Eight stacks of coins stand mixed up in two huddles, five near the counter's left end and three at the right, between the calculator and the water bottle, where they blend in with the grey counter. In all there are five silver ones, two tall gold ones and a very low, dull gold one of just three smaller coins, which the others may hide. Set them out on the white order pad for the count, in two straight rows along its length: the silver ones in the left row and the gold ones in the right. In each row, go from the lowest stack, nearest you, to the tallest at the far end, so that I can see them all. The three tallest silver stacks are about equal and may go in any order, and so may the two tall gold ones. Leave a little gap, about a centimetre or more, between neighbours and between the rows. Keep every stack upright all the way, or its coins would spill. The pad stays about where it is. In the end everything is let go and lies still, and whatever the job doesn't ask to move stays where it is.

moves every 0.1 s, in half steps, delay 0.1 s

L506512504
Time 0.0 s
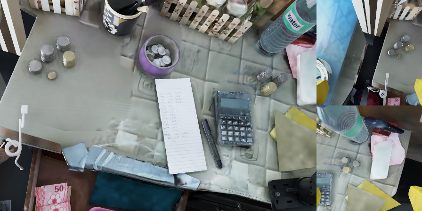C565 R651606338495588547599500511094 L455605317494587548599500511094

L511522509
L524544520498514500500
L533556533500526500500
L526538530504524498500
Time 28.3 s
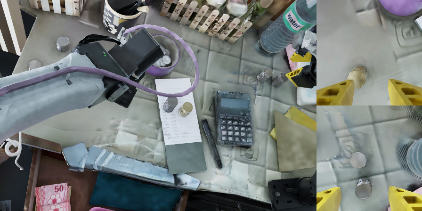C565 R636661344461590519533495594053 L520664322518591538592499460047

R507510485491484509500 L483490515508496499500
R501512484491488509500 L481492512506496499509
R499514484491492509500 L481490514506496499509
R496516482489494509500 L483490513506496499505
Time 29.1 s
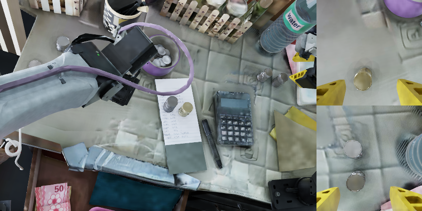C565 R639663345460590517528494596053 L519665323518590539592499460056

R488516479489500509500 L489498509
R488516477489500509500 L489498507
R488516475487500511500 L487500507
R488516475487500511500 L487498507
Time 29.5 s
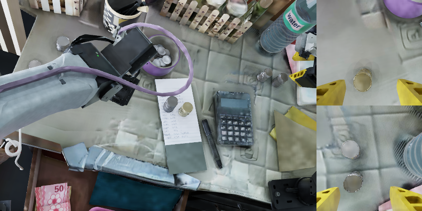C565 R639663346460590518528493596053 L519665323518590540592499460056

R488514475487500509500 L487498507
R488514475487500509500 L487498507
R488514475487500509500 L487498507
R488514475487500509500 L487498507
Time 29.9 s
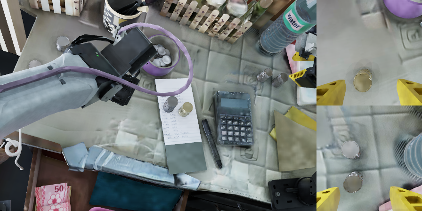C565 R639663346460590518528493596053 L519665323518590540592499460056

R488514475487500509500 L490496505
R488514475487500509500 L496492506
R490514477487500509500 L500492504
R494508481492500505500 L500496502
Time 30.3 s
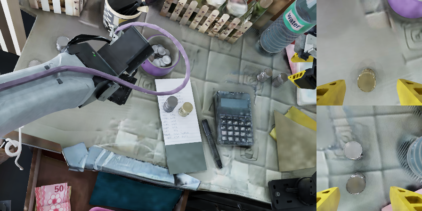C565 R638664344457589515528497596053 L517665323518590540592499461056

R497504488494500503500 L500496502
R497500492 L500496502
R499500494 L500496502
R499500494 L500496502
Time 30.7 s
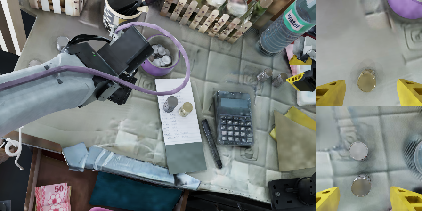C565 R638665343457589514528498596053 L517665324518590541592499461056

R499500494 L500496502
R499500494 L500496502
R499500494 L500496502
R499500494 L500496502
R499500494
R500500496
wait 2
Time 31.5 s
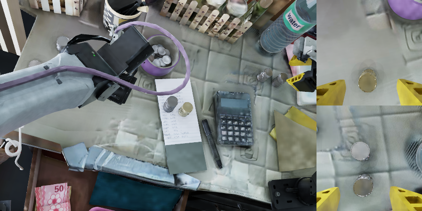C565 R638665343456589513528500596053 L517665324518589541592499461056

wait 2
L498508504500502502500
L496518506
L496530506
L494542503
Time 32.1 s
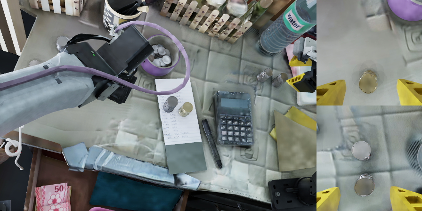C565 R638665343456589513528500596053 L517665325518589542592499461056

L496554500
L496560498
L498564498496500504500
L496564498496500504500
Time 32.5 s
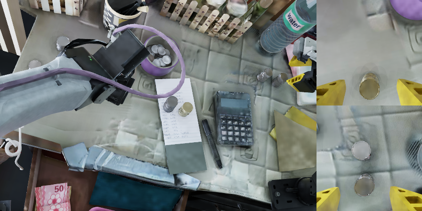C565 R638665343456589513528500596053 L517669325519588543592499461056

L496556498496500504500
L496548496
L496538496496500504460
L496534496496500504460
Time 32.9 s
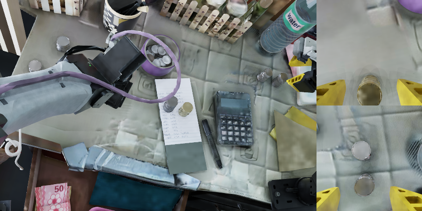C565 R638665343456589513528500596053 L517673325519588543592499461037

L494532496494500505463
L495534494494500505476
L495534494494500505476
L495532494494500505476
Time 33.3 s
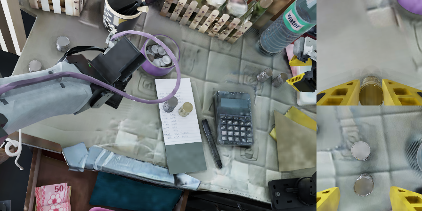C565 R638665343456589513528500596053 L517673325519588543592499461024

L495532494494500505490
L495534494494500505490
L495520492494500505490
L495508492494500505490
L505482484494502505490
L518456479494502505490
L543444472496504504490
L565440465
L567450464
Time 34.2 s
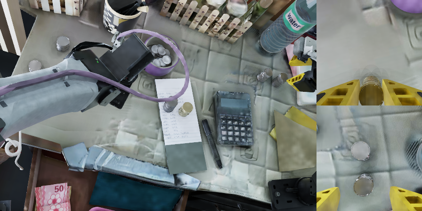C565 R638665343456589513528500596053 L522667322518589541591501458024

L566470459498500500490
L564488461
L568502462496496504490
L574514458496498506490
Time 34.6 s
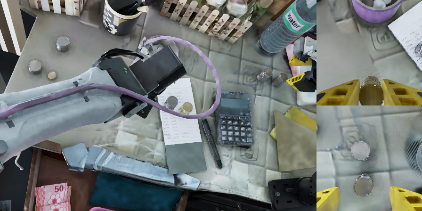C565 R638665343456589513528500596053 L534661316522588542589499455024

L574518458496498506490
L572516460496496506490
L573514462498496504490
L574514460
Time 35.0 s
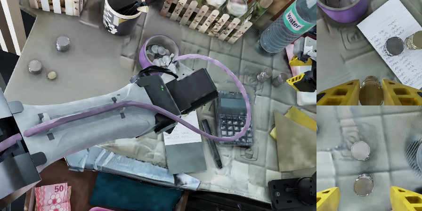C565 R638665343456589513528500596053 L547661309522589540588500453024

L569516462498496504490
L570518460497498506490
L569520462497498506490
L553520468499496506490
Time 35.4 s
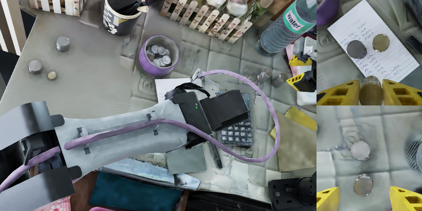C565 R638665343456589513528500596053 L560661303524589540587499451024

L545526470499496508490
L536530473497496508490
L536530479499496508490
L528534480499496506490
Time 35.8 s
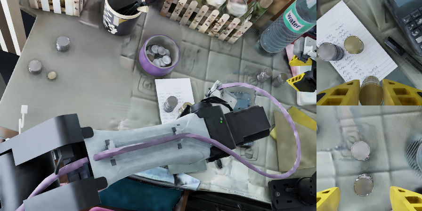C565 R638665343456589513528500596053 L568662299524589539587499450024

L522536482499496506490
L517536485499496506490
L515532491499496506490
L511532493500496504490
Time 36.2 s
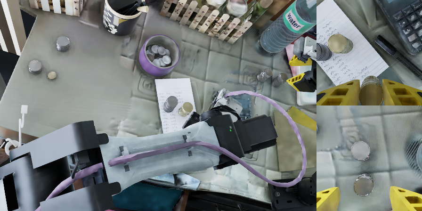C565 R638665343456589513528500596053 L571665297523589539587499450024

L506532495500496504490
L506532495500496504490
L506536495
L506538495
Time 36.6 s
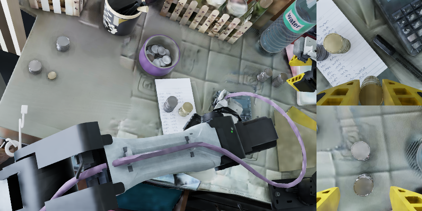C565 R638665343456589513528500596053 L571666297522589539587500451024

L506536495
L506532495
L504532494
L503532494
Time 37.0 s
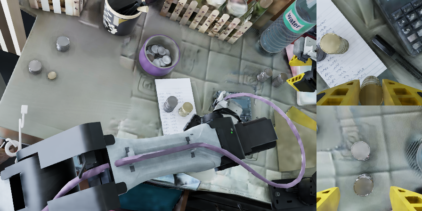C565 R638665343456589513528500596053 L572666297523589539587499451024

L501532494501498506490
L501534494501498506490
L501534494499498506490
L501534494499498506490
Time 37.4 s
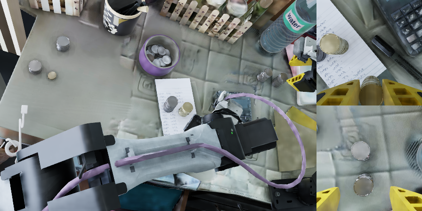C565 R638665343456589513528500596053 L572666297523589539587499451024

L500534496499498506490
L500532496499498506490
L500532496
L501530494
L500530496
L500530496
L500530496
L501530494
L500530496
L501526494
L502518496
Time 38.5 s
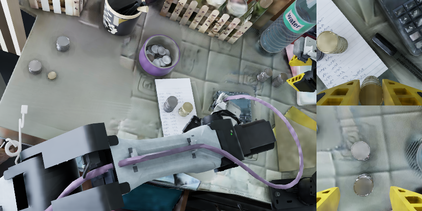C565 R638665343456589513528500596053 L571669296521590539587501451024

L502514496
L502514496
L502514496
L502514496
L502512496
L502508498
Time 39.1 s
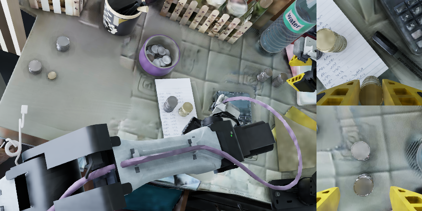C565 R638665343456589513528500596053 L571670296520590539587502451024

hold
L502496502
L502496502
L502496502
R494510501 L504500504
R488520505500498500500 L504506504502498498490
R488534505 L504512504
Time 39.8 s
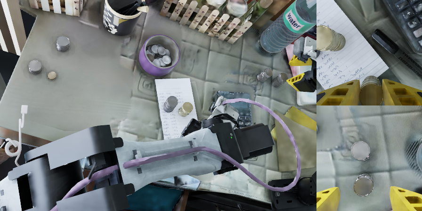C565 R638665343456589513528500596053 L572671296520590540588502452024

R490546503 L502520502
R490550497 L500526500
R490550497 L496530500
R492540497 L494532497
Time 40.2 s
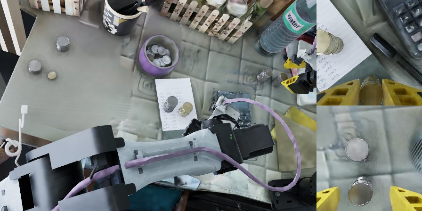C565 R638672343456589512527501596053 L573671296521589541588501452024

R492530497 L494534497
R492520499502498500460 L492532497496500502514
R492512499500498500460 L492532497496500502514
R492510497500498500466 L494532496496500502512
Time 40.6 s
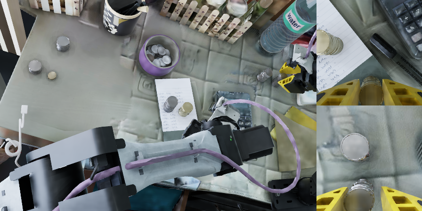C565 R638675343456589513527500596024 L573672296522588542588501452036

R492510495498500500476 L492526495496502504500
R492510495498500500476 L490524495496502506500
R492510495500498500476 L486526495493502507500
R492510495 L485526493493502507500
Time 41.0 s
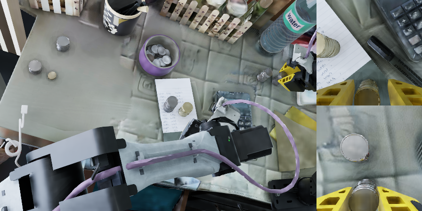C565 R638675343456589513527500596025 L574672297523587542588500453036

R492510495 L485528493493502507500
R492496495 L487512491493502507500
R493482493 L485498491493502507500
R493450493 L485468493493502507500
R493420493 L487438493493502507500
R490398497 L482420496496502506500
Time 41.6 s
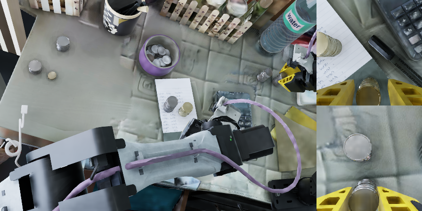C565 R637672342455589510527502596025 L574668297523588542588500453036

R488388499 L470420499493502507500
R465410487502506498490 L439442513493504509500
R444432477498514500490 L417446529493506509500
R438450475496518500490 L415450537494506505500
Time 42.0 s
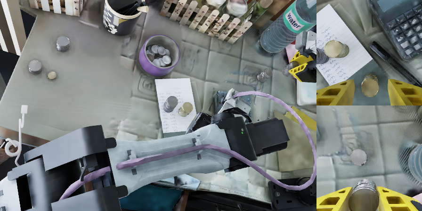C565 R633659344456589514527499596025 L570660299521588542588502453036

R434464478496526500490 L416460541492508503500
R433478480496534498490 L419478535492512503500
R425484484498540498490 L419490533492514503500
R446482495504534498490 L442490521492514499500
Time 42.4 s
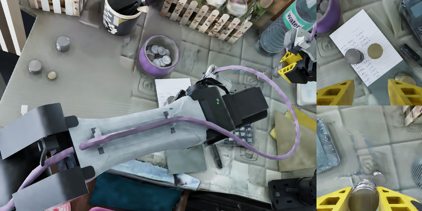C565 R620656338457589513535504593025 L557657307518590541588504453036

R451480506508538499490 L448484526494514497500
R449482512510540499490 L445482527494516496500
R435484509510542499490 L431486534492516497500
R449480510512534499490 L443484527494512496500
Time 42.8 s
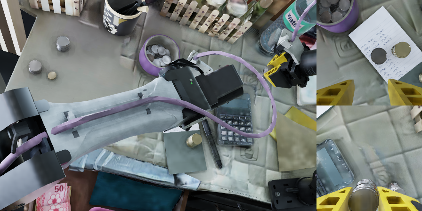C565 R610656335461591516547505588025 L547657313518590539587504451036

R452478516514540501490 L448484526494514496506
R450476518514542501490 L446488523494516496506
R435476513516544501490 L433490528492518497500
R450476516516536503490 L444488523494514497500
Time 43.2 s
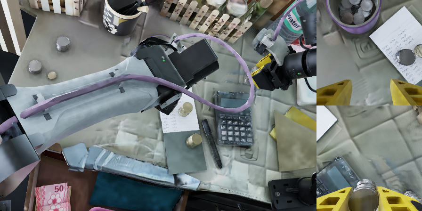C565 R601657333465592520559504581025 L538657320518591537586503449042

R452476520516540503490 L446486525494516496505
R450476524516542503490 L446488523494518496505
R434476520516544501490 L434490526492518497500
R444476523516536505490 L446490519494516497500
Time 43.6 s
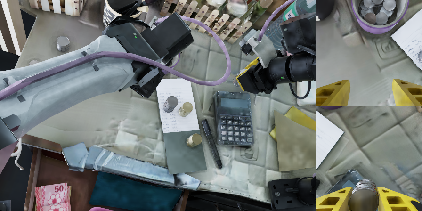C565 R593658330471592525569503572025 L528656327519592535585503447046

R443470531518540506490 L446488519494516496505
R439468531518542506490 L444490517494518496505
R423466528518544506490 L436490525492518495500
R440468523517536508490 L446488519494516496500
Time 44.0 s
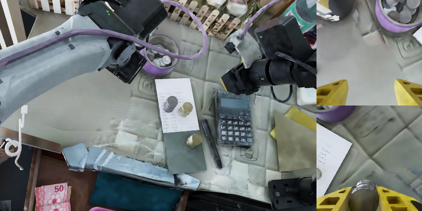C565 R582657330475592529578502562025 L518656334519592534584503445050

R446472521516538505490 L446490518494516496505
R442474521516542503490 L446490516494520496505
R424472518518544504490 L438490521494520496500
R438472517518536506490 L449490514494516496500
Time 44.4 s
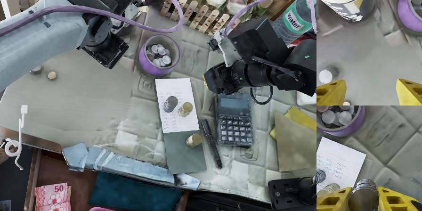C565 R572658329480592533586500551025 L508656341519593533582503443055

R444480515516538505490 L449496514494516496500
R442486517516542503490 L452500516492518495500
R436490517516540503490 L452504518492518495500
R437504511516536505490 L450520522492514495500
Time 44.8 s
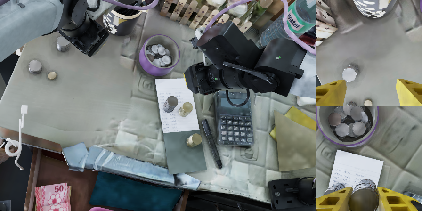C565 R562660328486592536593500538025 L498656346519593532581504441055

R455510512516534505490 L463538515490516495500
R466508519518532504490 L475546506490516495500
R474508522518526504490 L488548501493514493500
R480502522520520506490 L496544496493512493500
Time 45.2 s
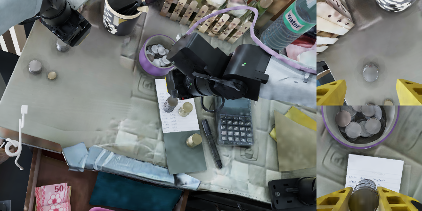C565 R557666326491593536596498527025 L491660350519593531580504440055

R482498523520516506490 L501544492493512493500
R482494525520512506490 L503540490493510493500
R484496523518510506490 L501536488493508493500
R488496523518508506490 L503534486493508493500
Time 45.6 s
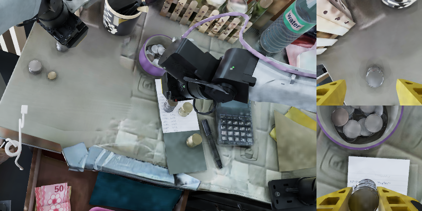C565 R556669326493593537597498523025 L491664351519593530578504438055

R488494523518506506490 L503532488493508491500
R490496521518506504490 L503534486493506491500
R494500520516506501490 L503532484493506493500
R496500520516506501490 L503530484493506493500
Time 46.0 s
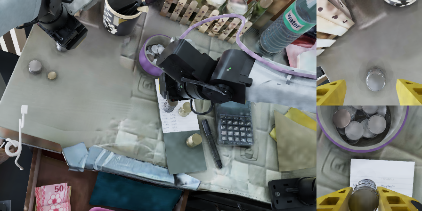C565 R555670327492592538598500522025 L491667351520593531578504438055

R496496518516504501490 L503526484493506493500
R496492518516504501490 L503524484491506493500
R496490520516504501490 L503522484491506493500
R496488520516504501490 L503520484491506493500
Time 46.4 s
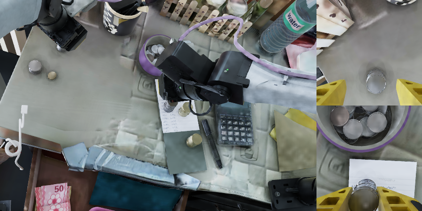C565 R555671327492592538598500522025 L491668351520593531578504438055

R496488518516504501490 L503516484491506493500
R496488518516504501490 L503516484493506493500
R496488518516504501490 L503516484493506493500
R496488518516504501490 L503516484493506493500
R496488518516504501490 L504516482491506493500
R496488518516504501490 L504516482491506493500
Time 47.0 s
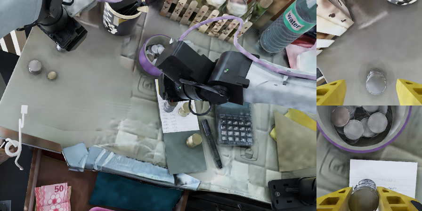C565 R555671327492592539598500522025 L491668351521593531578503437055

R497488516514504501490 L501514484492506495500
R499488512512504501490 L501514484492504495500
R499492510508504501490 L501514486492504495500
R501494506 L501514486492504495500
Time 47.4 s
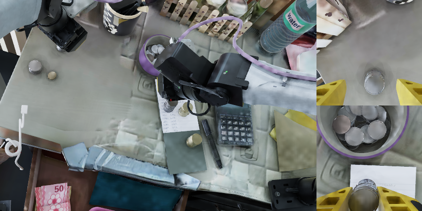C565 R554671328492590543598499521025 L491668351521593530578503437055

R499494506 L501512486492504495500
R500494504 L499512486492504495500
R500494504 L499512486492504495500
R500494504 L501512486492504495500
R500494504 L501512486492504497500
R500494504 L501512486494504497500
R500494504 L501512486494504497500
R500494502 L501512486494504497500
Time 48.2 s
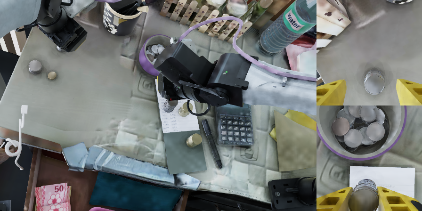C565 R554670329492590544598499520025 L491668351522593530578502437055

R500494502 L501512488494504497500
R498496502 L501512488494504497500
R498496502 L501510490494504496500
R498496502 L501510490494502496500
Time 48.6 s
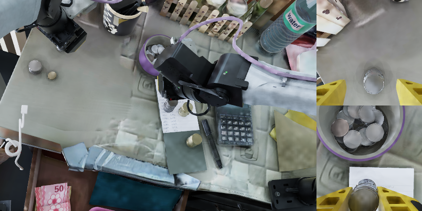C565 R555670329493589544598498520025 L491669351522593529577502436055

R498500498 L501518492494502496500
R499504494 L501528492492502495500
R499510494 L503540494494502497500
R501516494 L501548494494502497500
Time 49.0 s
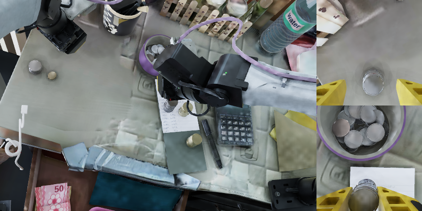C565 R554671328492589545598499520025 L491671351522593528577501436055

R502518498 L501550494
R502520500 L503546494
R502520500 L502536496
R502520500 L502528496
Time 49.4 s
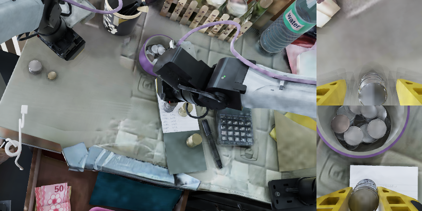C565 R554672328492589545598499520025 L491678349522594527577500436055

R502514500500498500514 L502516498500502496460
R500510500500498500512 L502510498498502496460
R502510500498500500511 L502506496498502496464
R504510498 L502506496498502496474
